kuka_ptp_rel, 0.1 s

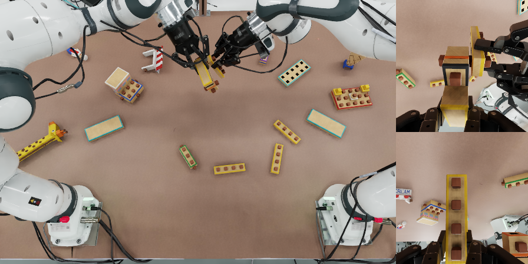R joints 12 19 23 -107 52 126 78, 472 -25 272, -24 72 -65, -96 -26 6, 32. L joints -19 20 -21 -94 -34 107 -36, 416 19 314, -43 -49 -75, 27 -87 41, 32. Camera -89 23 1038, 35 1 -94, 0 -100 -1

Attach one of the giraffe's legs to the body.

R: GRIP(0.0)
L: PTP_REL {A1 0.00, A2 0.06, A3 -0.01, A4 0.08, A5 0.02, A6 -0.03, A7 -0.03}
L: GRIP(0.3)
